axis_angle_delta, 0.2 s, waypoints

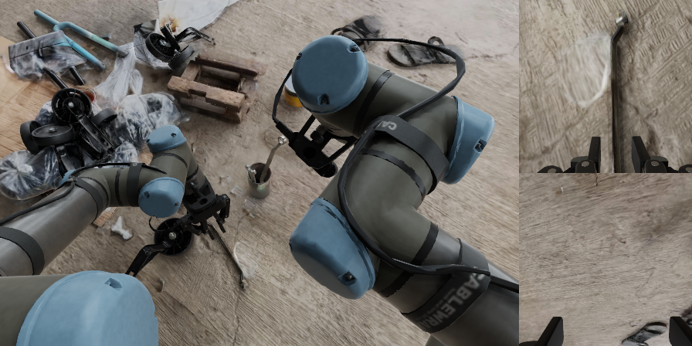R 442 -183 370, 30 -36 -88, 77 64 0, 88. L 370 116 34, -39 -26 -88, -54 84 0, 30. Camera 108 7 895, 45 -1 -89, -2 -100 0

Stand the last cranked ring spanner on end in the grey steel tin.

right position: 0.0 0.0 0.0
left position: -0.1 0.0 -0.4; rotation: -0.23 0.63 0.74 0.2
